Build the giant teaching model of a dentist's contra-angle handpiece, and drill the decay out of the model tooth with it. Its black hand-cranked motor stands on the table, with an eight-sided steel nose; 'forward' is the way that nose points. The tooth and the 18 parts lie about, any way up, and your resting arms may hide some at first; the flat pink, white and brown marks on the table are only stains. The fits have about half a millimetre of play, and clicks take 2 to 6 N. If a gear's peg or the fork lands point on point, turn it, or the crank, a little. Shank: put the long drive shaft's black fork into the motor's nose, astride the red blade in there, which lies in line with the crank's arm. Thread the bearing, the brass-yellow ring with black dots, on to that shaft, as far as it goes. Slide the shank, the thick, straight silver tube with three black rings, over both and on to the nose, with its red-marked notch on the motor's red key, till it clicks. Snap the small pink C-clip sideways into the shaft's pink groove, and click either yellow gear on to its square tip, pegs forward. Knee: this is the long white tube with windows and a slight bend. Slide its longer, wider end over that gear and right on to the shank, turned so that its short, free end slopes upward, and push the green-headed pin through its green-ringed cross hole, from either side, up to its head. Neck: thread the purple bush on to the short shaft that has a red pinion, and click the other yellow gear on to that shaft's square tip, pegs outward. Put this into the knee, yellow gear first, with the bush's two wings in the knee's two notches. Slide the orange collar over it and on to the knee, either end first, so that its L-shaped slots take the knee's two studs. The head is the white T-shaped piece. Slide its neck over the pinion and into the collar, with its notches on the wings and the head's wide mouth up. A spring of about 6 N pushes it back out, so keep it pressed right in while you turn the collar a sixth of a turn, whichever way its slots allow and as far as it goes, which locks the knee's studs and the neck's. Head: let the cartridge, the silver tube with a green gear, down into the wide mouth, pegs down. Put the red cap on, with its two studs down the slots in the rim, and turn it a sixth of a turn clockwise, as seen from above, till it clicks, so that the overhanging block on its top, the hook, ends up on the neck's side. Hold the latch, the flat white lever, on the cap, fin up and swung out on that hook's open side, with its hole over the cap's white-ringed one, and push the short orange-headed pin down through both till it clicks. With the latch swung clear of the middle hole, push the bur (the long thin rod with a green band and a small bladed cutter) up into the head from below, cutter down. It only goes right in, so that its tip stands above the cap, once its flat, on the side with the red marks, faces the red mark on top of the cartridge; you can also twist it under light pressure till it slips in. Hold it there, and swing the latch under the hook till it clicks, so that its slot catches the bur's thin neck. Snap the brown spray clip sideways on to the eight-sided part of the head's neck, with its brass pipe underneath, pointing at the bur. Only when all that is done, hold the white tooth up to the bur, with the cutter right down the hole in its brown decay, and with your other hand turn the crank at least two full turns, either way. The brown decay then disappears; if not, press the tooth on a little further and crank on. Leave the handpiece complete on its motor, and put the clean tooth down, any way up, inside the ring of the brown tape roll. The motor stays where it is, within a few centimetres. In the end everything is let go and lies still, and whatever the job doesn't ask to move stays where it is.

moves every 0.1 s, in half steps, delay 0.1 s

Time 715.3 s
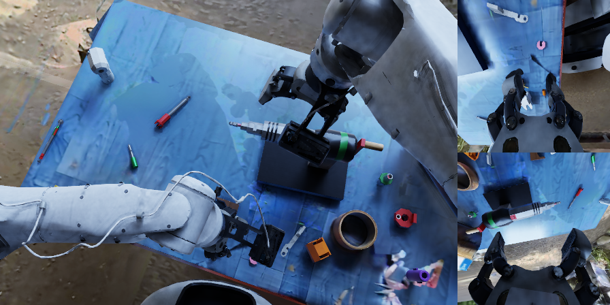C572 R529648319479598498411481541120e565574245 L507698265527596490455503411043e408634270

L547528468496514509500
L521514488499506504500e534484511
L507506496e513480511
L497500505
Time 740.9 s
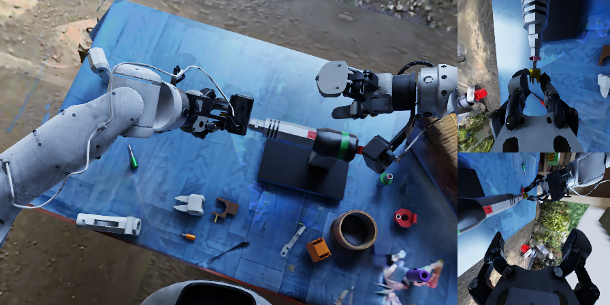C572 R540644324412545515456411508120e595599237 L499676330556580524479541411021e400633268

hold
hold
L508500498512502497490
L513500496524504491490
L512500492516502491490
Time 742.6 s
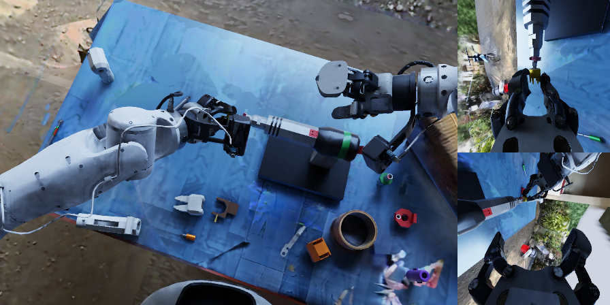C572 R540644324412545515456411508120e595599237 L501676332561563548484569430021e393636262

L496500499
L488500501
L482500503
L478500504
L485500504
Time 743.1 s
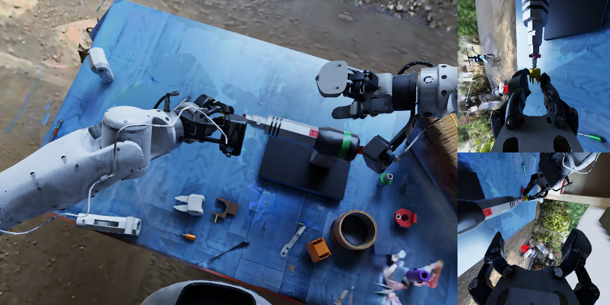C572 R540644324412545515456411508120e595599237 L498676332562563547484569430021e392636262

L492500502
L496500501
L497500503
L497498503
L496498501
L496498501
L497498503
L497500503
L497500503
L497498503
L497498503
L496500501
L497500503
L497498503
L497498503
L497500503
L497500503
L497500503
L497498503
L497498503
L496500501
hold
L497500503
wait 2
L499498502506500498490
L499498502512502497490
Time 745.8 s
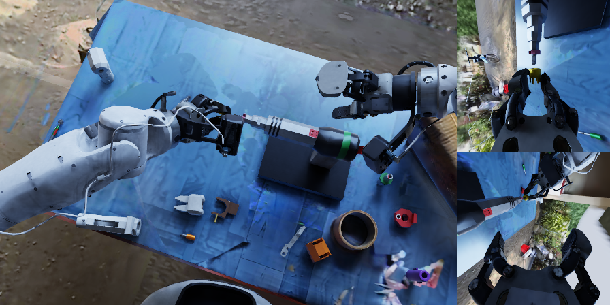C572 R540644324412545515456411508120e595599237 L498676333562561548484571431021e390636261

L499502498515504496490
L501504496519506495490
L501506496521506492490
L501506496521506492490
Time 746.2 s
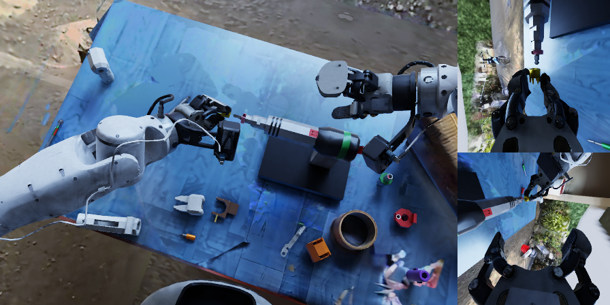C572 R540644324412545515456411508120e595599237 L498675334567551554485581443021e388637259

L501508496519504495490
L503506495519504495490
L503504495517504495490
L499506496513504496490
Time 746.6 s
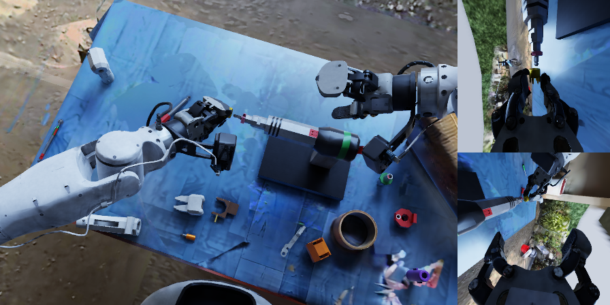C572 R540644324412545515456411508120e595599237 L499675333571539559487589456021e387638257

L498504499506502498490
L496506501
hold
hold
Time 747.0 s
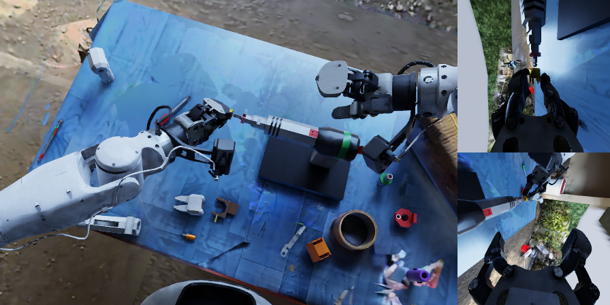C572 R540644324412545515456411508120e595599237 L499676333572537559488590458021e386639256

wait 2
L500502500502500499490
L504502499504498501490
L507502496
L510500493
L510498493
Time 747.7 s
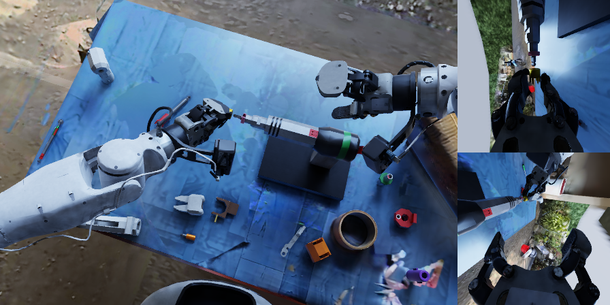C572 R540644324412545515456411508120e595599237 L499676333571537560488591459021e387639256

L509498495
L509498495
L509498495
L509498495
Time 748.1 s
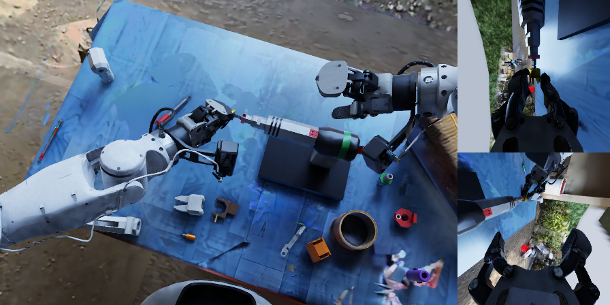C572 R540644324412545515456411508120e595599237 L500676333571537561488591459021e387639256

L511498495
L513498494
L510496493
L507496490
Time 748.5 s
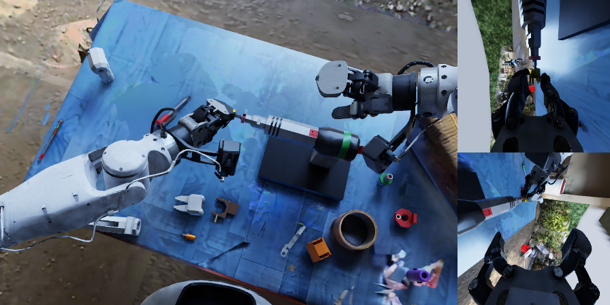C572 R540644324412545515456411508120e595599237 L501676333570537561488591460021e388640257

L506494486
L507494488
L505498495
L507498496
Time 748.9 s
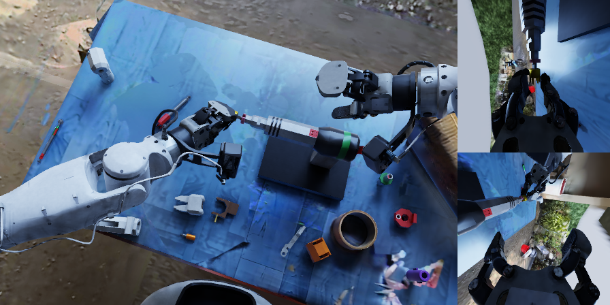C572 R540644324412545515456411508120e595599237 L502675332571536561488591460021e388640257

L511500495
L511500495
L511498495
L511498495
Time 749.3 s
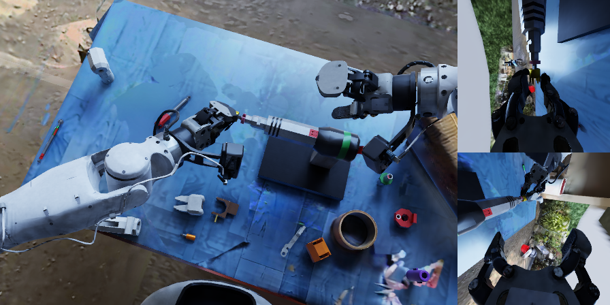C572 R540644324412545515456411508120e595599237 L502676332570537561488591460021e388640257

L510498493
L509498495
L509498495
L510498493
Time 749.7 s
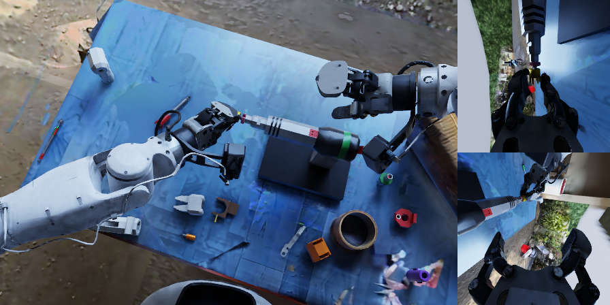C572 R540644324412545515456411508120e595599237 L503676331570537561488591460021e389640257

L509498495
L509498495
L509498495
L509498493
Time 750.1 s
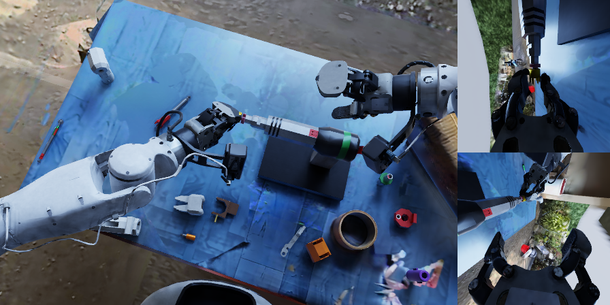C572 R540644324412545515456411508120e595599237 L504676331570537561488591459021e389641257

L510498493
L500500500500500500490
hold
hold
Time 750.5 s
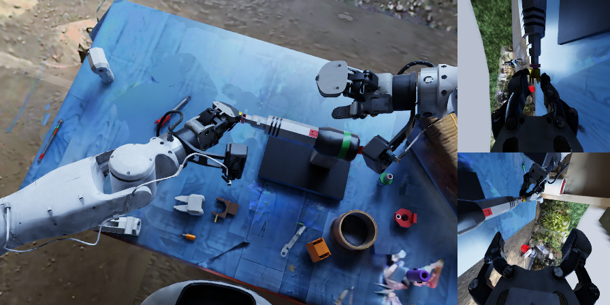C572 R540644324412545515456411508120e595599237 L504676331570537561488591460021e389641257

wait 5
L502500499500500500516
L502500499500500500516
L502500499500500500513
hold
hold
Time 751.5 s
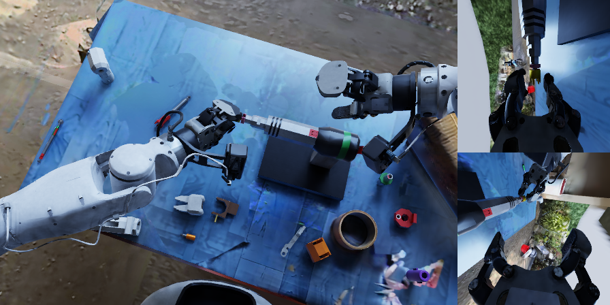C572 R540644324412545515456411508120e595599237 L504676331570537561488591459034e389641257

hold
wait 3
R483510492496504499460 L495498495
R467520485491508498460 L490494493
R434538465484512496460 L474488480
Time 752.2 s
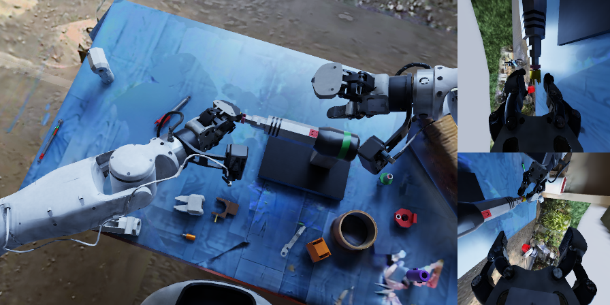C572 R536646323413545517456411512089e596598235 L504675330570536561488591460034e387640256

R412550452478518496471 L458484470
R398556439471520494483 L440484471491504490540
R398558441467524493493 L427486477482508480540
R398556441465526493500 L413494495473510470540
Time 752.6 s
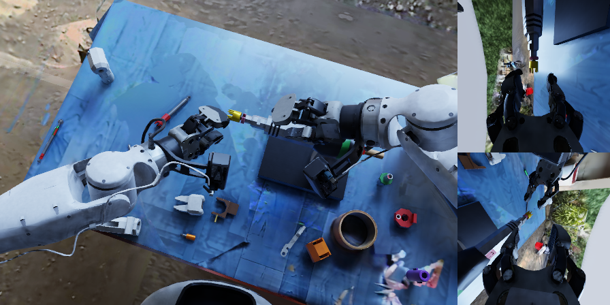C572 R518657314419553523456418537061e598596233 L493672324575535556493588454065e379636251

R400556441462528492500 L411498502464516462540
R398554441462528492500 L408504513461516459540
R396554442462528492500 L413506516459514459530
R399556443460530491500 L417510515459514459515
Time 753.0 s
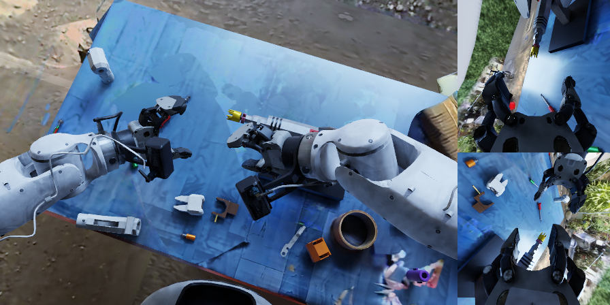C572 R499669305428564525465434567061e594597237 L479671323591522535509571431116e372632245

R399556443460530491500 L417508515459516458505e512524499
R399556443460530491500 L415508516461514459500e520532505
R399556443460530492500 L413506516462512461500
R399558443462528492500 L429508514472508473500
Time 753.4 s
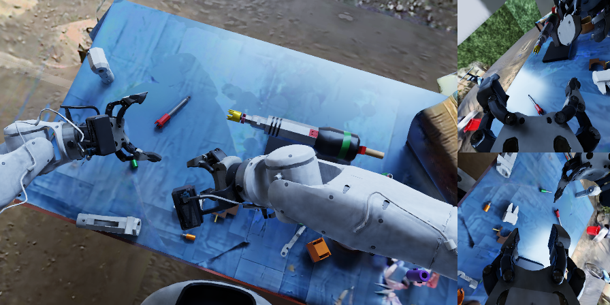C572 R479680295438576521481459589061e581600246 L463671324598501519516544412120e374635246

R399558445462528492500 L447508513482504482500
R398558448464528491500 L474502505493502491500
R396558448466528491500 L491504505
R396560446469524494500
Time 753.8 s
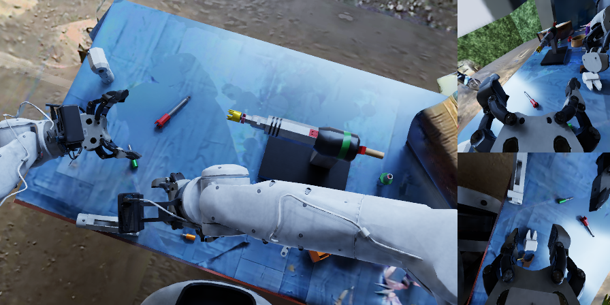C572 R460692285447584513500484599061e563607254 L456672325598494517518536409120e377638247

R396558446472520496500e400566514
R422546458480514495500
R442530471487510499500
R474514489496506499500
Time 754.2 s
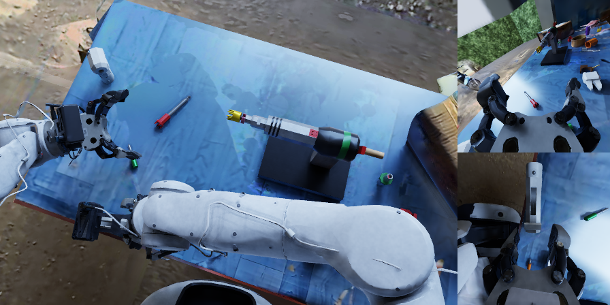C572 R444701277451587506511499599061e548616257 L456672325598494517518536409120e377637248

R493506496
hold
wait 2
R496508501
R492514500498498501500
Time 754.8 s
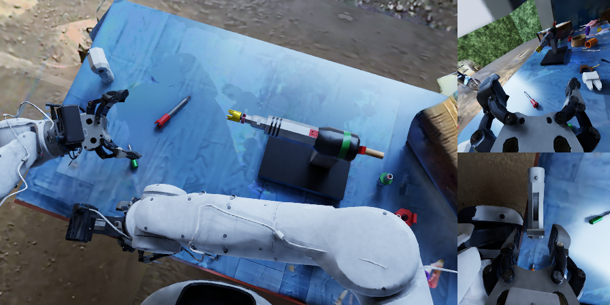C572 R442702277451587507512499599061e545618257 L456672325598495517518536409120e377637248

R487528499
R484538502498498499500
R484540500
R484534500
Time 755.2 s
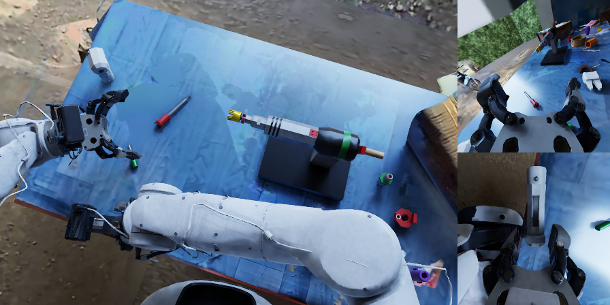C572 R439708277451587505510501599061e541621256 L456672325598495517518536409120e377637248

R490526501
R494518500e492526494
R498510501e499520496
R497502497
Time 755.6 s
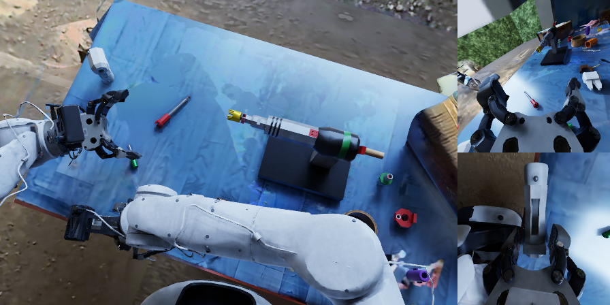C572 R437712277451587504510501599061e538625255 L456672325598495517518536409120e377637248

R501500502500500500460
R501500502500500500460
R501500502500500500460
R500500500500500500460
